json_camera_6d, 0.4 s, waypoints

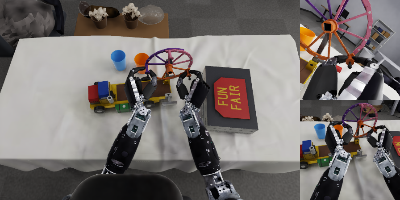R 138 -102 735, -13 -90 41, 80 -34 -49, 8, tips 28 26 141, 16 57 138, 2 26 75, -14 30 76, -32 34 79. L -9 -105 691, 42 -88 24, -89 -45 -7, 15, tips -16 29 139, -5 68 135, 6 33 70, 22 35 69, 39 39 69. Camera 772, 0 -42 -91
{"right": {"position": [0.138, -0.102, 0.735], "rotation": [-0.582, -0.264, -0.769, 0.803, -0.337, -0.492], "gripper": 0.008, "thumb": [0.028, 0.026, 0.141], "index": [0.016, 0.057, 0.138], "middle": [0.002, 0.026, 0.075], "ring": [-0.014, 0.030, 0.076], "little": [-0.032, 0.034, 0.079]}, "left": {"position": [-0.009, -0.105, 0.691], "rotation": [-0.168, 0.180, 0.969, -0.892, -0.446, -0.072], "gripper": 0.015, "thumb": [-0.016, 0.029, 0.139], "index": [-0.005, 0.068, 0.135], "middle": [0.006, 0.033, 0.070], "ring": [0.022, 0.035, 0.069], "little": [0.039, 0.039, 0.069]}}

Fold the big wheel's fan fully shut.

{"right": {"position": [0.145, -0.113, 0.715], "rotation": [-0.806, -0.146, -0.574, 0.578, -0.407, -0.708], "gripper": 0.000, "thumb": [0.028, 0.026, 0.141], "index": [0.016, 0.057, 0.138], "middle": [0.002, 0.026, 0.075], "ring": [-0.014, 0.030, 0.076], "little": [-0.032, 0.034, 0.079]}, "left": {"position": [-0.009, -0.105, 0.691], "rotation": [-0.168, 0.180, 0.969, -0.892, -0.446, -0.072], "gripper": 0.000, "thumb": [-0.016, 0.029, 0.139], "index": [-0.005, 0.068, 0.135], "middle": [0.006, 0.033, 0.070], "ring": [0.022, 0.035, 0.069], "little": [0.039, 0.039, 0.069]}}
